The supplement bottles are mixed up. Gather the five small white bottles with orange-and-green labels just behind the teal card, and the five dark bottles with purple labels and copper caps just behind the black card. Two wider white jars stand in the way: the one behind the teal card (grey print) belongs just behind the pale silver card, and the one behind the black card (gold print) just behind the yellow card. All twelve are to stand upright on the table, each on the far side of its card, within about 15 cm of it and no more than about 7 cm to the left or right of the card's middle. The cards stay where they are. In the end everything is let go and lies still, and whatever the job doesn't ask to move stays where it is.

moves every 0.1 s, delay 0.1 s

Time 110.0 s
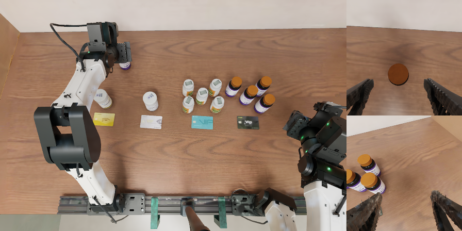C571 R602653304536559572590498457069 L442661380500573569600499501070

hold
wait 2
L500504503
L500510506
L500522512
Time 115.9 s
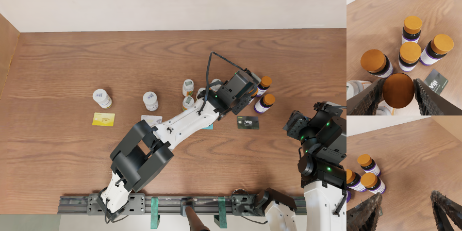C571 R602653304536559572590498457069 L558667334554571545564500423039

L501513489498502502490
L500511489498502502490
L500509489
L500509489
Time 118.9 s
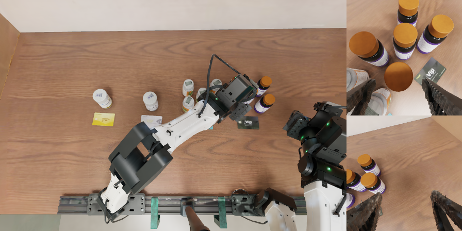C571 R602653304536559572590498457069 L554664328552575541562499422071

L460450472503500496521
L453469468501499499515
L455488469500500501510
L462495474
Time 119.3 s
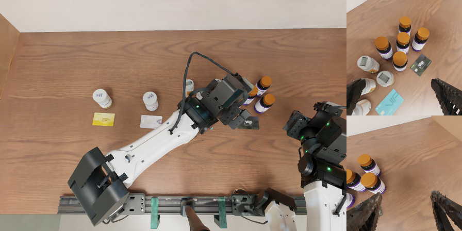C571 R602653304536559572590498457069 L541649317555572543562499422093

L472499482
L480501487
L489502494
L494502497
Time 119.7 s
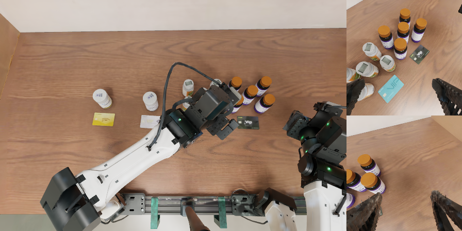C571 R602653304536559572590498457069 L534648311555572543562499422094

L496502499
L496502500
L497501500
L497500500
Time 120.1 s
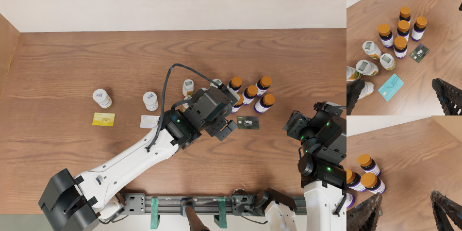C571 R602653304536559572590498457069 L534649311554572543562499422094

L498500500
hold
hold
hold
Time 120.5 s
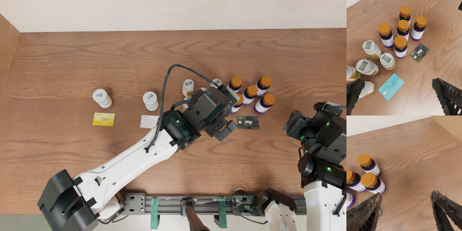C571 R602653304536559572590498457069 L533649311554572543562500421094

hold
hold
hold
hold
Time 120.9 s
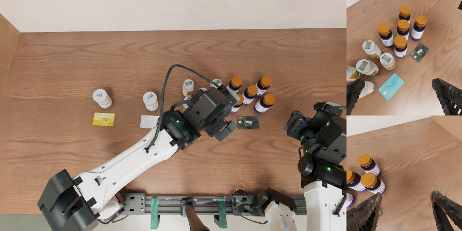C571 R602653304536559572590498457069 L533649311554572543562500421094

hold
hold
hold
hold
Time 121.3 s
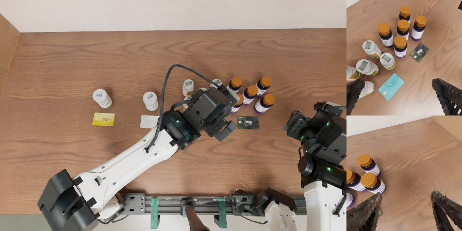C571 R602653304536559572590498457069 L533649311554572543562500421094

hold
hold
hold
hold
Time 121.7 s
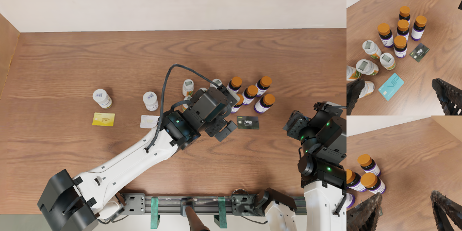C571 R602653304536559572590498457069 L533649311554572543562500421094

done
